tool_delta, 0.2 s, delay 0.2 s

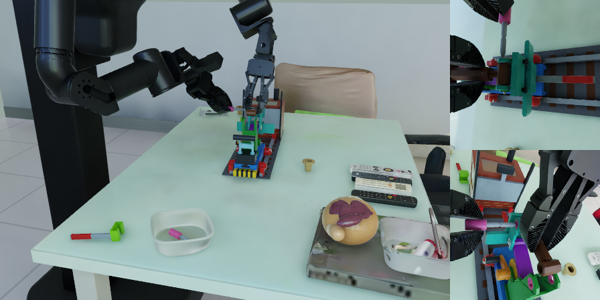R 4 382 1335, 64 68 35, -19 58 -79, 16. L 89 376 1279, -18 93 -32, 96 10 -25, 20. Camera 556, 0 37 93, 100 0 0

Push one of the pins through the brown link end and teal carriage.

R499498503500501501484 L500500500500500500480
